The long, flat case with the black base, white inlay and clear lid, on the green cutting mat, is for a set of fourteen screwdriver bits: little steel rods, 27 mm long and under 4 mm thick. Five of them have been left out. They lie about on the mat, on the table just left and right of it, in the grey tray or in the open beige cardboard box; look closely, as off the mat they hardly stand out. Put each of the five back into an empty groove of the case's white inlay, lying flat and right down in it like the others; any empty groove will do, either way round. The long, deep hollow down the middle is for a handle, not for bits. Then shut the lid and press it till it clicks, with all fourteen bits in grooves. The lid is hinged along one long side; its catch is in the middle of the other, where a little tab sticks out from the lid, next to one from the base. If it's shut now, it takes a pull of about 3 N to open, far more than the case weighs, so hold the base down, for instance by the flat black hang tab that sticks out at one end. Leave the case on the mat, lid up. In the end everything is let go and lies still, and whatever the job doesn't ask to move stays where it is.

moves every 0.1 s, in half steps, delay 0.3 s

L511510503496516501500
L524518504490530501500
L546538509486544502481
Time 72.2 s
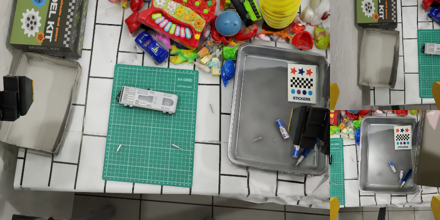C577 R570636278503589545599502489093 L434634293502587549600502492093

L565552512484552500481
L579558510484558500489
L580558514485558500500
L577558519488558501500
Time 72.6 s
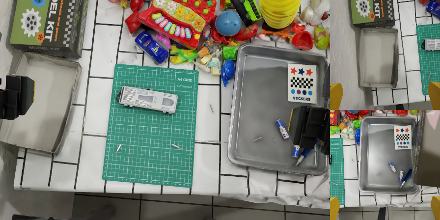C577 R570636278503589545599502489093 L437639294507590543597503478075

L578558521490556503500
L576556521490556503500
L576556521492556502500
L574558522493556504500
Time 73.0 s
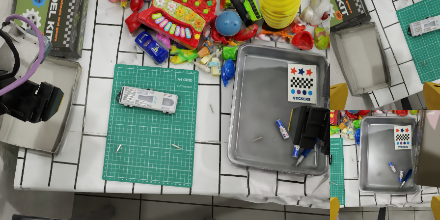C577 R570636278503589545599502489093 L448649295514594530588502452074

L574562520493556504500
L574564520491556506500
L572564520491556506500
L569566519492556508500
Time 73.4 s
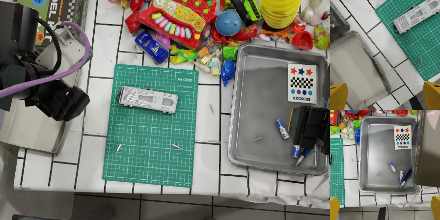C577 R570636278503589545599502489093 L458657298517596521574501433074

L565566518494556508500
L562566517496556509500
L558566518497554511500
L556568516497554513500
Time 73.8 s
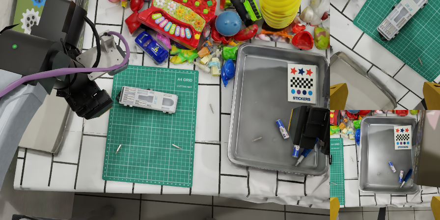C577 R570636278503589545599502489093 L470670300516598508550499414074

L553570519500556515500
L551570520502556514500
L545564521503554512500
L532544520503540510500
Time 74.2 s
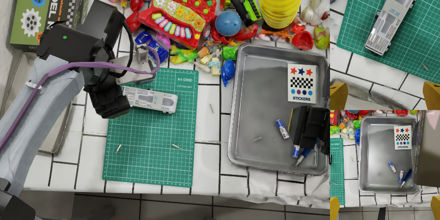C577 R570636278503589545599502489093 L479682301511599500526497404074

L525536518504536507500
L521532517504532507500
L521532515504530507500
L518532512502528508500
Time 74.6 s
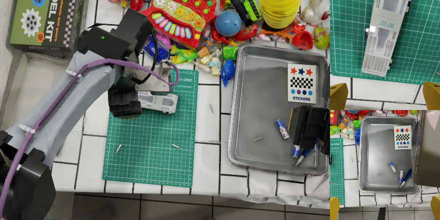C577 R570636278503589545599502489093 L484691303506600498506498400074

L515524509502522506500
L510520508501518504500
L508518506501516504500
L507522502499516504500
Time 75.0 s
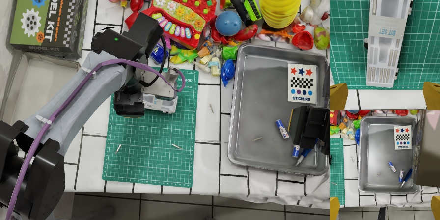C577 R570636278503589545599502489093 L486696304503600499494499400074

L506526498497516505500
L505528497497516505500
L503526495495514505500
L500520492495510505500
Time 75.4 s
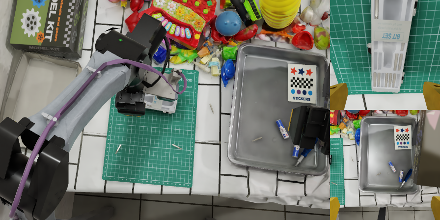C577 R570636278503589545599502489093 L487698306502600501488501401074

L497518490495508505500
L499514490495506505500
L499514488493506506500
L499514488493506504500
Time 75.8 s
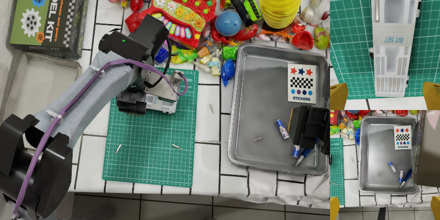C577 R570636278503589545599502489093 L488699307502600502485502401074

L497512488493504504500
L495506491495502503500
L495502491
L496500493
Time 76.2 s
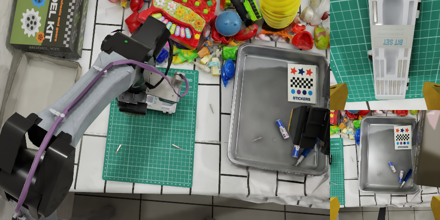C577 R570636278503589545599502489093 L488701306501600501483501401074

L496500493
L496500493
L496500493
L497500495
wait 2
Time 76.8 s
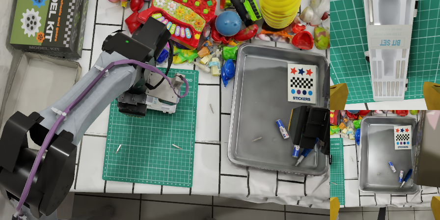C577 R570636278503589545599502489093 L488701306500600500483500402074

hold
hold
L501510498
L503520497
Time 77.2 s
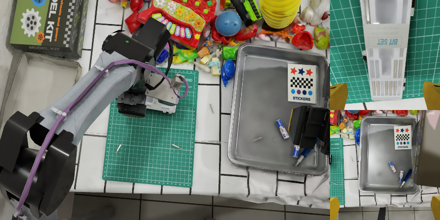C577 R570636278503589545599502489093 L488701305500600499483499402074

L505526495
L507522502
L509520510505500497495
L511518518509498495495
L509520518509498495494
L509522518509498495500
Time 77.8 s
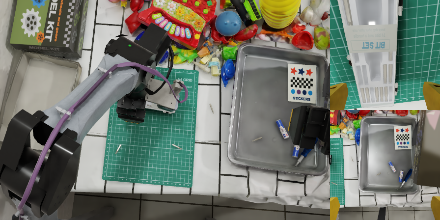C577 R570636278503589545599502489093 L487704302498600495482495402072

L511524518507498494500
L511516518507498494493
L511510518509498494495
L510506516507498494493
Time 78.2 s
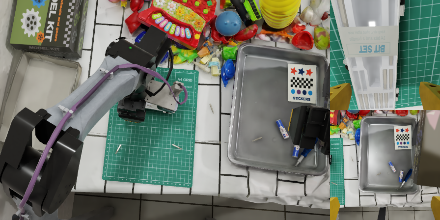C577 R570636278503589545599502489093 L487707302497600496482495402067

L510504514507498494493
L510502514507498494493
L508502514507498494493
L507502513505498497493
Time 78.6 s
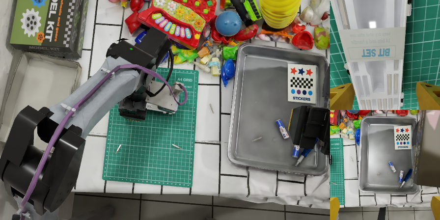C577 R570636278503589545599502489093 L487708303498600496482496402056

L507500511505498497493
L504500507503498497493
L503500505501500498493
L503500503501500498495
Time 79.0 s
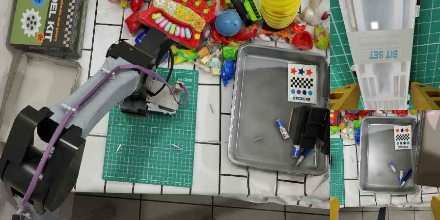C577 R570636278503589545599502489093 L488708304499600498482498402046

L503500503501500498495
L501500502499500498506
hold
hold
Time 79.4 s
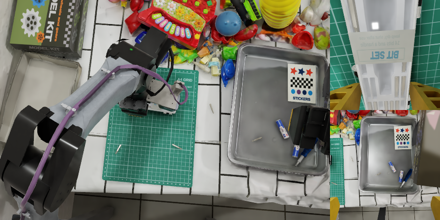C577 R570636278503589545599502489093 L488708304499600498482498402046

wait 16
L504492499500494500500
L503484497500488500500
L502480493500472500500
L502476493502456499500
L499476490502444501500
L496476486503440503500
L494476485503436505500
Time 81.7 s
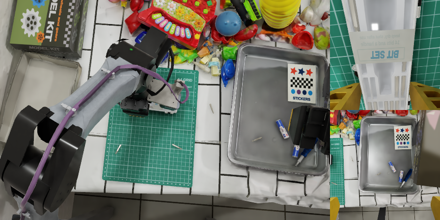C577 R570636278503589545599502489093 L489708304501600497490497401046

L491476482503436505500
L490476480503434505500
L488476478503434505500
L489476480504434507500
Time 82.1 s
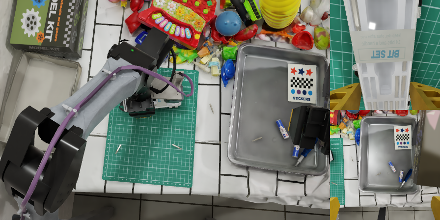C577 R570636278503589545599502489093 L490708303502600497516497401046

L487476481504434507500
L487476483504434507500
L487476483504434507500
L485476483506434507500
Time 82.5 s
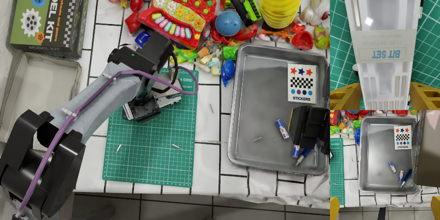C577 R570636278503589545599502489093 L490708300502600497544496410046

L485476483506434509500
L485476481506434509500
L488476485506434509500
L486476485506434509500
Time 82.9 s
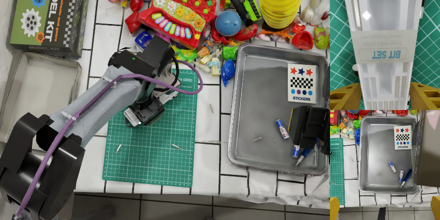C577 R570636278503589545599502489093 L490708298503600496568496427046

L486478485506434507500
L486482485506434507500
L486486485506434507500
L488490485506434509500
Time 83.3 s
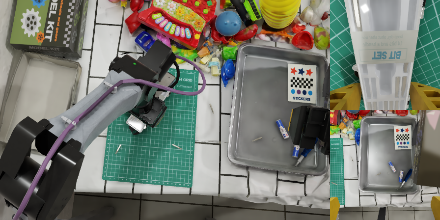C577 R570636278503589545599502489093 L491708296502600496586496449046

L488494485505434509500
L486496487505444509500
L484500488505454509500
L482500488505470509500
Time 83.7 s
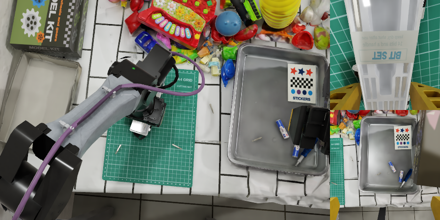C577 R570636278503589545599502489093 L491708294503600497597496476046

L481500491503480510500
L481500491503486510500
L481498491503490510500
L481500491503490510500
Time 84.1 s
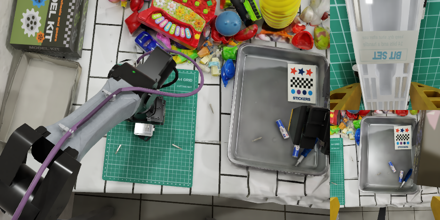C577 R570636278503589545599502489093 L491708294504600498599496490046

L480500489501492510500
L480498489501492510500
L480500489501492512500
L480496489503490510490
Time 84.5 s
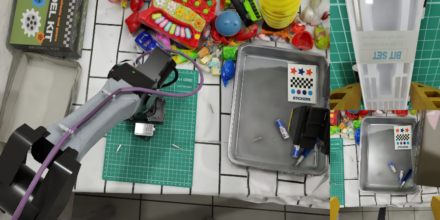C577 R570636278503589545599502489093 L491708294504600498600496492046

L479490491503488510490
L479492491501490510490
L477492492501492510490
L477492492501494510517
L477492492501496510517
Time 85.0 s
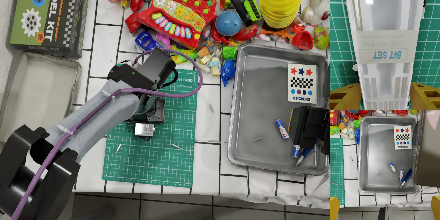C577 R570636278503589545599502489093 L491708294504600499600496495045

L480492493501496510513
L482488496502498508500
L483486498502498508500
L483486498502498508500
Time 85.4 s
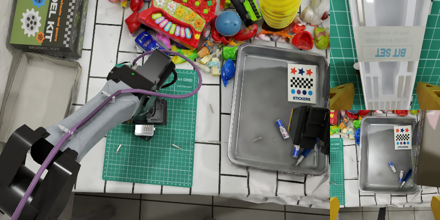C577 R570636278503589545599502489093 L490709293503600498600497497061

L485466498502498508500
L486446495502500508500
R482512509494500500500 L490436492514496505500
R461524517488498501500 L497432495526494503500
R441538526486498502471 L499444490534494503460
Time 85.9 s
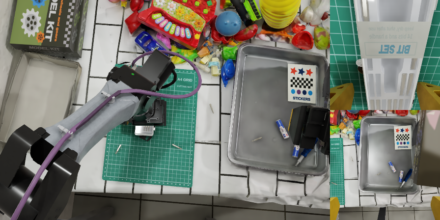C577 R570636278503589545599502489093 L489708291501600496600499498061

R435548530484502502471 L496466485534492503460
R436550532485506500485 L497482490534490503460
R458538528491510498500 L502486508532490502477
R457538532493510498500 L508484514535490499490
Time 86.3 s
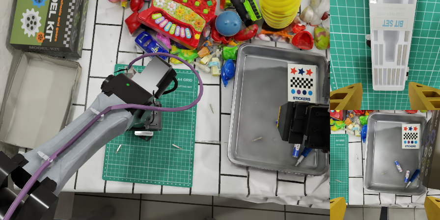C577 R561640281499592539600503495065 L488699286500600506600500499022

R455540533493510498500 L510484514539490498500
R439546537491508498500 L508484506541490499500
R452540531494508500500 L511482511536492497500
R454540529493508498500 L512482515538490496500
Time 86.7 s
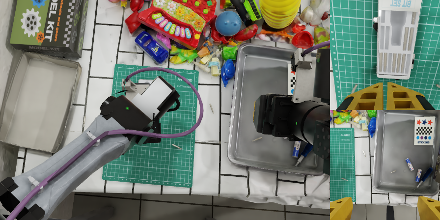C577 R552646285500594534600502494065 L488699283497599516600503502000

R450542530493508498500 L510486514541488497500
R438550533491506498500 L510488508543488499500
R451542527491506498500 L512486513538490496500
R451542527493506498500 L511486518540488496500
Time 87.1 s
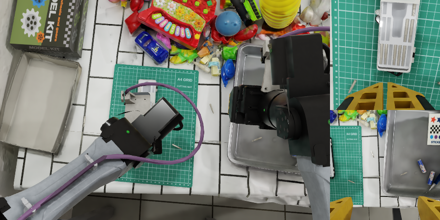C577 R543652289500596529600502494065 L488699280495596528600504504000

R448540528493506498500 L510488516542488495500
R435546534493504498500 L511490510545488496500
R448534530496504499500 L512488513540490496500
R449528532498506499500 L511488520542488493500
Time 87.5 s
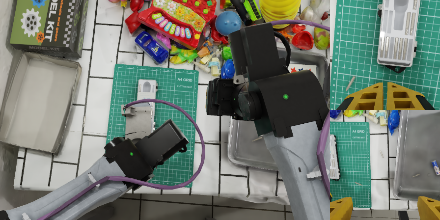C577 R534660293500597523600502495065 L488701277493591540600505507000

R445526535498506501500 L512490522544486493500
R431534537498504499500 L511496518544488494500
R446532529 L513492519538488496500
R445534525496504499500 L510496522534488497500
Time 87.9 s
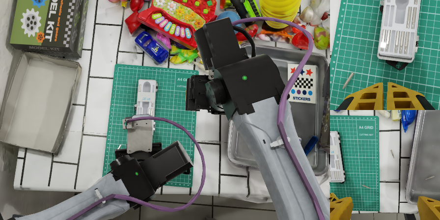C577 R526667296500599517600501495065 L488703274490585551599506510000

R443532528496504499500 L508500523531490498500
R432540533494504500500 L503506520529492501500
R444536523494502500500 L503504520525492500500
R444542517492502500500 L505498519520494499500
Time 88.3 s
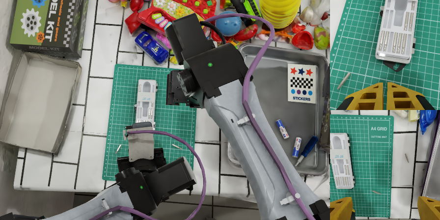C577 R518673299500599513600500495065 L489703274490579560599503513000

R442542515492502500500 L507494519518496497500
R430550519490502501500 L507494517516498500500
R441544512490502501500 L504494514515498500500
R443550505490502501500 L504494514513498501500
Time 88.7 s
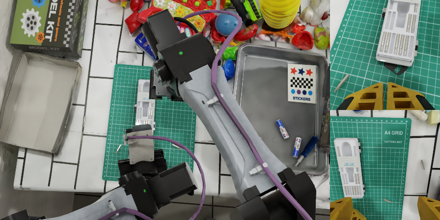C577 R509681304501600510600499495065 L489704275488575565599502515000

R449548501490502501500 L503496512509498502500
R447548502490502503500 L502498508506498500500
R450546499490500503500 L501498504
R460536496492502502500 L502498501
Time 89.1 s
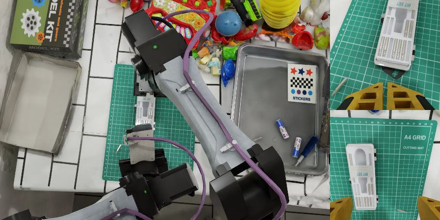C577 R500689306502600506600498496065 L489704276488572568599502516000

R467530494494502502500
R471526493494502502500
R475526492494502502500
R477526492494500502500
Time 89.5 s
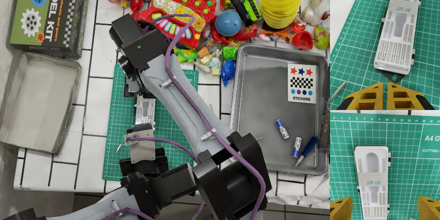C577 R495696306502600503600499496065 L489704277487571569599501517000

R479524491
R481524491494500500500
R482528486492500500500
R484530486491502498500
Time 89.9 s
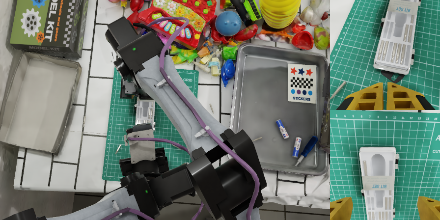C577 R493698306501600502600499496065 L489704277487571569599501517000

R486522487494502500500
R489516489494502500500
R491514488494500500500
R493514487493500498500
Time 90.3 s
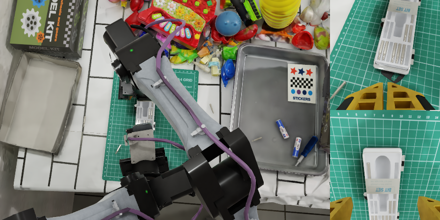C577 R492700306501600501600499496065 L489704277487571569599501517000

R493514487493500498500
R493512487493500498500
R495504491
R499496496
